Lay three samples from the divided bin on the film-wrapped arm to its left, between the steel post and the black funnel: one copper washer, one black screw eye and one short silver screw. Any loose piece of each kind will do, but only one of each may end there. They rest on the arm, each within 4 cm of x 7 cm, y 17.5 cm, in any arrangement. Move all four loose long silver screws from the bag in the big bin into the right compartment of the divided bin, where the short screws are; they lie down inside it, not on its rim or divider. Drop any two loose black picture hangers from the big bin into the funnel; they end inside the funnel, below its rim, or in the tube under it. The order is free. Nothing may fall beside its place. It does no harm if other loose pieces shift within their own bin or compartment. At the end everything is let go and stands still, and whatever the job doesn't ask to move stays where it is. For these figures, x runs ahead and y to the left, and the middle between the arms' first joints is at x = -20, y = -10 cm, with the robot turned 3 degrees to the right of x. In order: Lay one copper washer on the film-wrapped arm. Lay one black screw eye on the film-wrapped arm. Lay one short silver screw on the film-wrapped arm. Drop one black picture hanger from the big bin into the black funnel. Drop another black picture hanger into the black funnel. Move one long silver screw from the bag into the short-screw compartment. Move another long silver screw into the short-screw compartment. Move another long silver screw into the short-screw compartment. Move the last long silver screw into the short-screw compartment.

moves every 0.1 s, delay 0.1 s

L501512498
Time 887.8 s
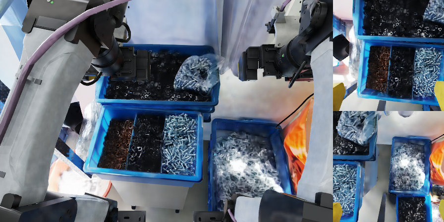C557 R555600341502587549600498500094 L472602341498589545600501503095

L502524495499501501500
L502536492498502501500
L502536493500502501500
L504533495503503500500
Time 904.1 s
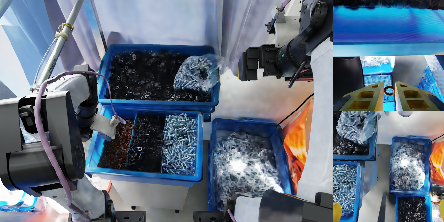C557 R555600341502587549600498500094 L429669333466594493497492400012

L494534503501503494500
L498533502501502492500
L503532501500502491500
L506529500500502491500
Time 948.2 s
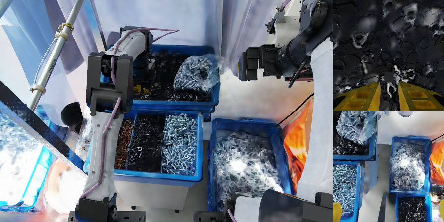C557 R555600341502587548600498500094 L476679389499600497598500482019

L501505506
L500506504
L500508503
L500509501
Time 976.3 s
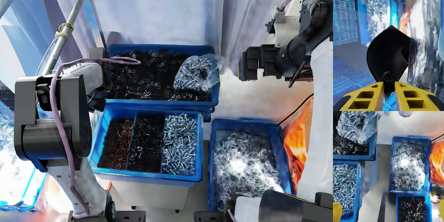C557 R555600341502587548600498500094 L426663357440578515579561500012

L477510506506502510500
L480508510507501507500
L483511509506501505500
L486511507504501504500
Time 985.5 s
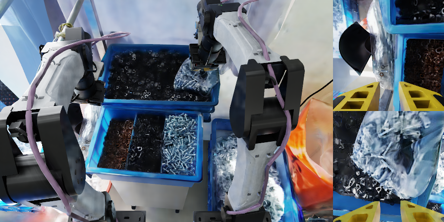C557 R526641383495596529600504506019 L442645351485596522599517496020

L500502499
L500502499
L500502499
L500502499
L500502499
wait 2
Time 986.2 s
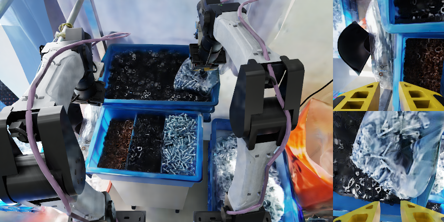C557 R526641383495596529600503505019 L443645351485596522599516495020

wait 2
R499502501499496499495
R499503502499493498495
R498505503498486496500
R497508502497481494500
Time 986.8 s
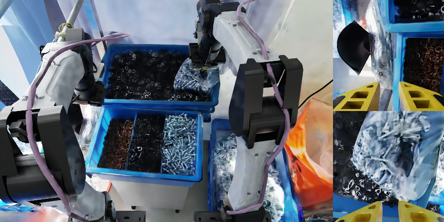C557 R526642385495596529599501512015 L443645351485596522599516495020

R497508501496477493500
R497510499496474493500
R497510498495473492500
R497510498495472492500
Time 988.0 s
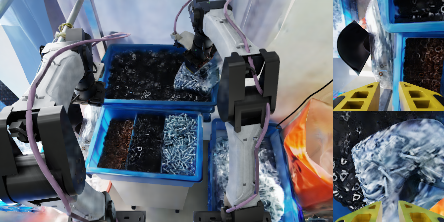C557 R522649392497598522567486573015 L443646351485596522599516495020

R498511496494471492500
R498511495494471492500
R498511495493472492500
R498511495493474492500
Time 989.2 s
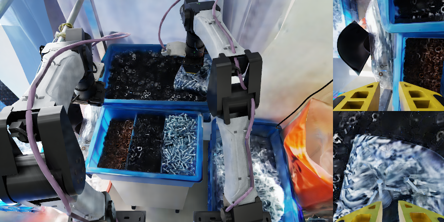C557 R520654395502598518516482597015 L443645351485596522599516495020

R501505490495498499500
R501504491495498499500
R501504493496499500500
R501503495
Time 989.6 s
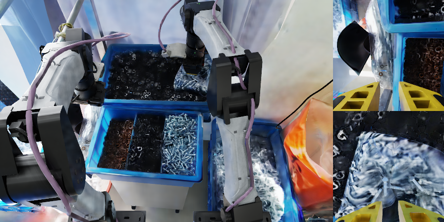C557 R520655393503599514514486598015 L443645351485596522599516495020

R500501498
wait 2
R500506501
R501511502
R502513502
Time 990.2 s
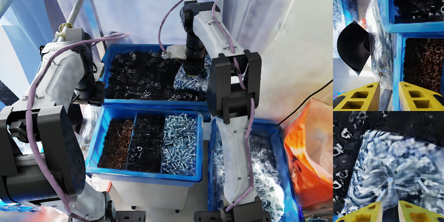C557 R520656393503599513513487598015 L443645351485596522599516495020

R502512504
R501509505
R501508505
R501508504
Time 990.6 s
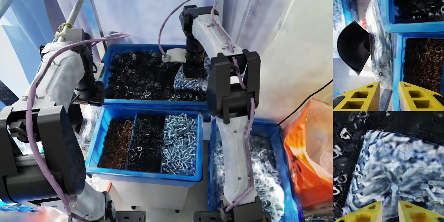C557 R520660392503599512513488598015 L443645351485596522599516495020

R501507504
R501505504
R501506504
R501507503
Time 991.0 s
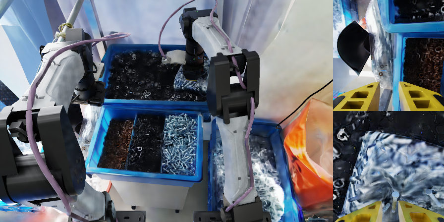C557 R520661393503599512513488598015 L443645351485596522599516495020

R501506503
R501506503
R501506503
R501506503
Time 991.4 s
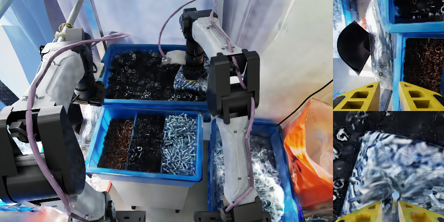C557 R520661393503599512513487598015 L443645351485596522599516495020

R501506503
R501506502
R501506502
R500506502
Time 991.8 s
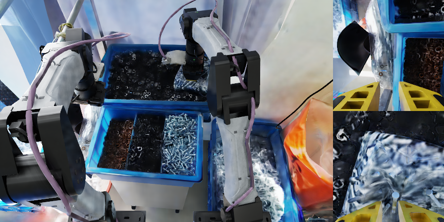C557 R520661393503599513513487598015 L443645351485596522599516495020

R500506502
R500506502
R501506502
R500506502
R500506502
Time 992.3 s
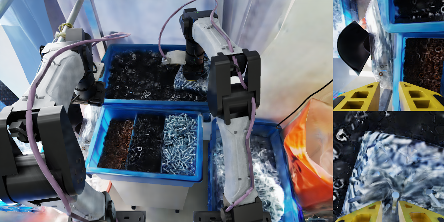C557 R520661393502599513513487598015 L443645351485596522599516495020

R500506502500500500495
R499506502500500500495
R500506502500500500494
R501506502500500500495
R501506502500500500495
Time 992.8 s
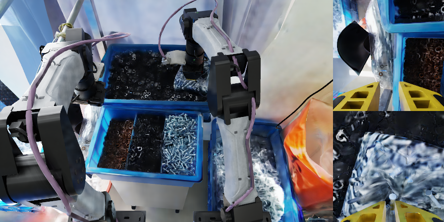C557 R520661393502599514513486598004 L443645351485596522599516495020

R500505501
R500505501
R500505501
R500505501
R500505501500500500506
R500505501
R500505501
R500505501
R501497500
R501488498
R501479497
R501470496
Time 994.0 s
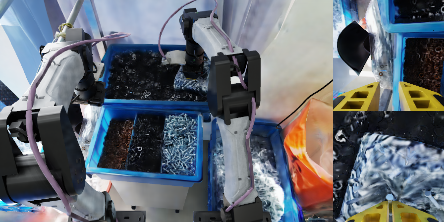C557 R520661393502599513513486598003 L443645351485596522599516495020

R501470496
R501473496
R501480494
R501482495
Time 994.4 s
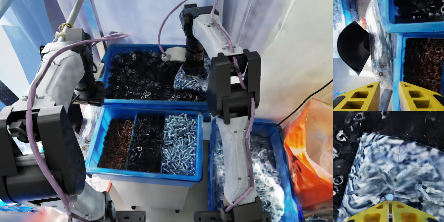C557 R520658393502599513513486598003 L443646351485596522599516495020

R501482496
R500482498
R500485498
R500489497
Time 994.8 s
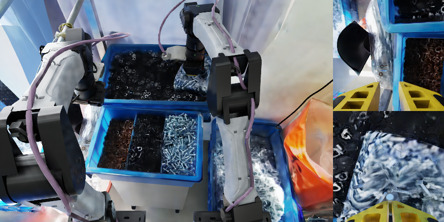C557 R520656393502599513513487598003 L443646351485596522599516495020

R500493498
R500494499
R500493501
R500493501
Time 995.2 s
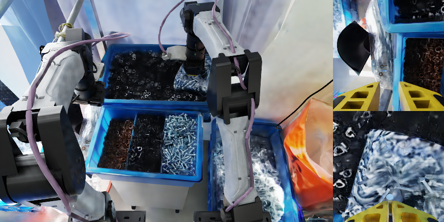C557 R520656392502599512513488598003 L443646351485596522599516495020

R500494502
R500494501
R500494501
R500495501
R500497501
hold
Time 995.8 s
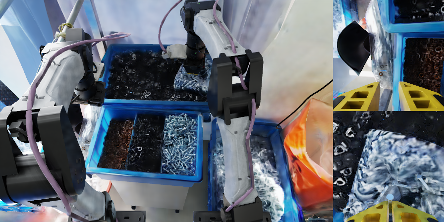C557 R520653392502599514513486598003 L443646351485596522599516495020

R500503501
R500503501
R500503501
R500503500
R500503500
R500503500
R500503499
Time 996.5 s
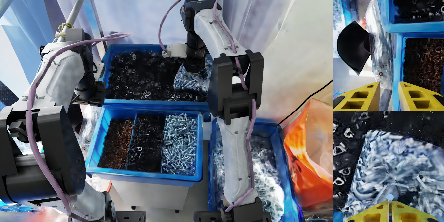C557 R520653392502599514513486598003 L443646351485596522599516495020

R500503499
R498502488
R496502477
R493498464
R489489463503501500500
R486485468505501501500
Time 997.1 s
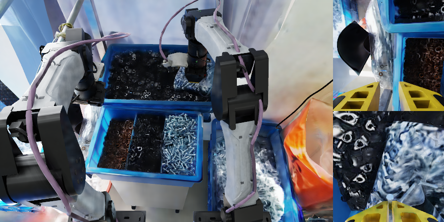C557 R520655379503600509512491599003 L443646351485596522599516495020

R486489469505501501500
R489496467504502500500
R490500463503502500500
R489501463503502500500
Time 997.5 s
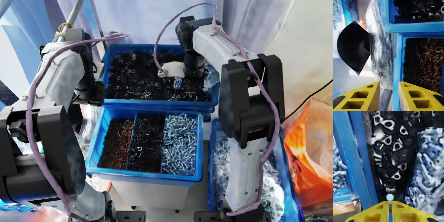C557 R517655368502599510512490599003 L443646351485596522599516495020

R488501464504502500500
R489502464504502500500
R489506464503502500500
R490508464503502500500
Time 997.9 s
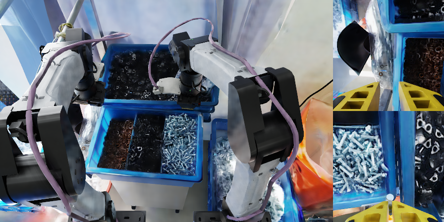C557 R514656352501599511512489599003 L443646351485596522599516495020

R490510464503502499500
R491513464503502499500
R491515467503503500500
R492515471503503500500
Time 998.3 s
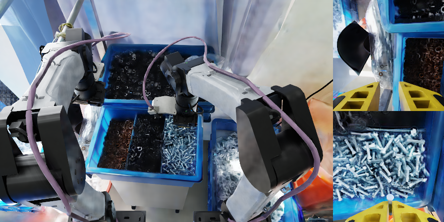C557 R511660340502599511511488599003 L443646351485596522599516495020

R495509484503503500500
R496511492503503500500
R498514497503503500500
R499518494502502499500
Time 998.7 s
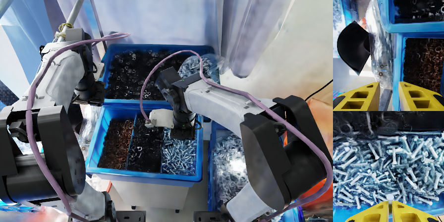C557 R510664334501599512512488598003 L443646351485596522599516495020

R499516494
R499510497
R499509500
R499508501
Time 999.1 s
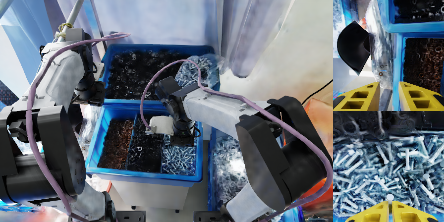C557 R510669332502599512513487598003 L443646351485596522599516495020

R499510500
R500511499
R500512498
R501511498
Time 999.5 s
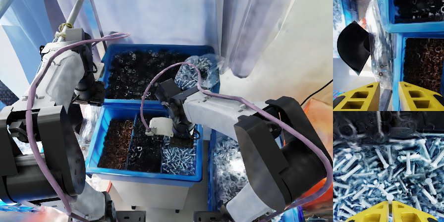C557 R510670332501599514513486598003 L443646351485596522599516495020

R500509499
R501507499
R501507498
R501507498
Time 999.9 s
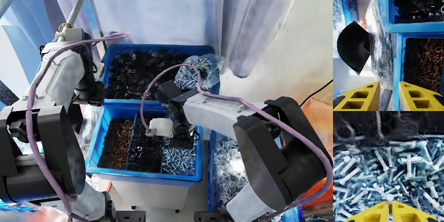C557 R510671333500599515513485598003 L443646351485596522599516495020

R502507497
R502506497
R502503498
hold
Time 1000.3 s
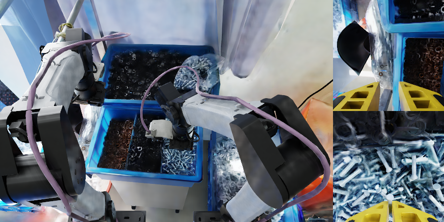C557 R510673332502599514513486598003 L443646351485596522599516495020

hold
hold
hold
R500500500500500500514
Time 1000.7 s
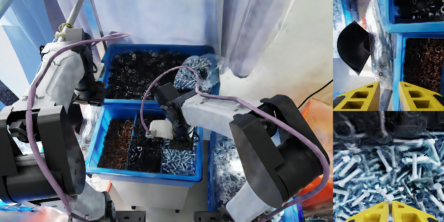C557 R510673332503599514513486598003 L443646351485596522599516495020

R500500500500500500510
R500500500500500500506
hold
hold
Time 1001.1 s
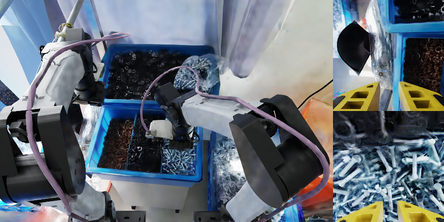C557 R510673332503599514513486598014 L443646351485596522599516495020

hold
R500491502
R499482504
R501468513500501501500
R502455523
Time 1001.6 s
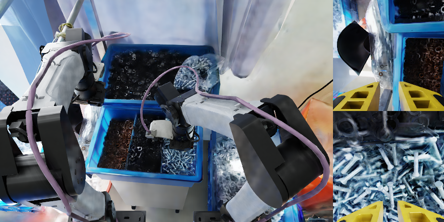C557 R510668334503599514514486598014 L443646351485596522599516495020

R506457532499507504500
R512466534497512505500
R512481523494511505500
R511488521493511505500
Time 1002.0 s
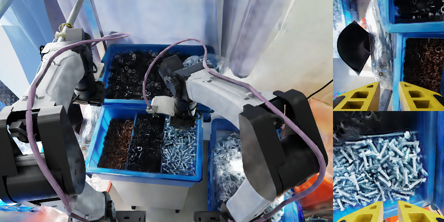C557 R513659346501599515526486596014 L443646351485596522599516495020

R510487525494512507500
R508484531496513508500
R510484536496514508500
R510485536496514508500
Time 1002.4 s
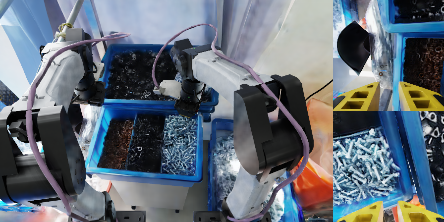C557 R516655357497599512539490592014 L443646351485596522599516495020

R510487535495514508500
R511489535495514508500
R512490535494513508500
R512491535494512508500
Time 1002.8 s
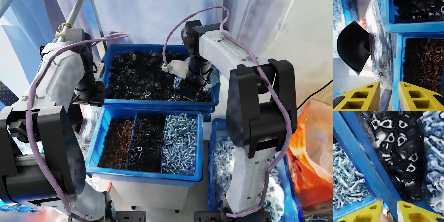C557 R520653372493599510552495585014 L443646351485596522599516495020

R512493533494512507500
R511494528494512507500
R509494523494510507500
R508495517495509506500
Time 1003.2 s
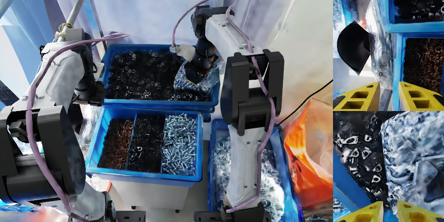C557 R523652384489599508562500579014 L443646351485596522599516495020

R506496509495506505500
R503500504496505504500
R501504503496503504500
R501506504497503504500
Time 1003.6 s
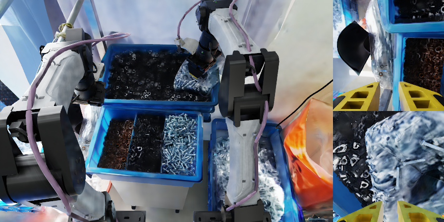C557 R524653386488599506565503576014 L443646351485596522599516495020

R502506506498503503500
R502505506499503503500
R502503507499503503500
R502502508500502503500
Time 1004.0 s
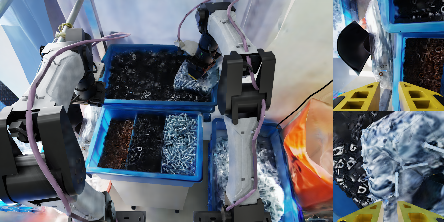C557 R524656388488599504566505575014 L443646351485596522599516495020

R502502508500502503500
R502501504500502503500
R502499503500502503500
R501497503500501503500
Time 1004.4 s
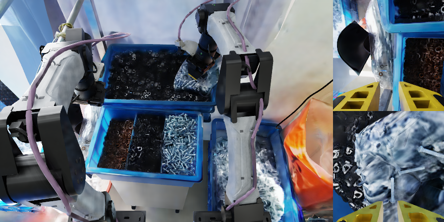C557 R524657389488599504567505574014 L443646351485596522599516495020

R501497503500501503500
R501497503500501503500
R502498502
R502498501
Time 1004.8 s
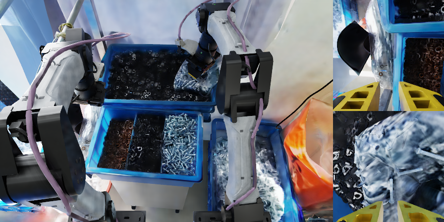C557 R524656390486599505567505574014 L443646351485596522599516495020

hold
hold
hold
hold
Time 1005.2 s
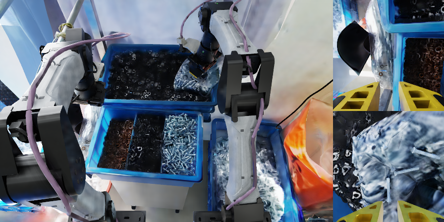C557 R525656390485599505568507573014 L443646351485596522599516495020

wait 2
R497504501
R495507503
R494510504
R492512504
R492508505
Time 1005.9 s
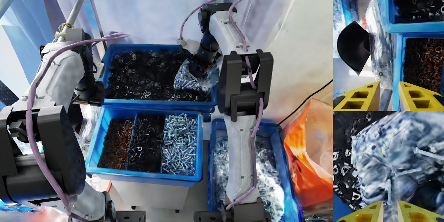C557 R524659390485599503568508573014 L443646351485596522599516495020

R493506505
R494505504
R496506504
R496508502
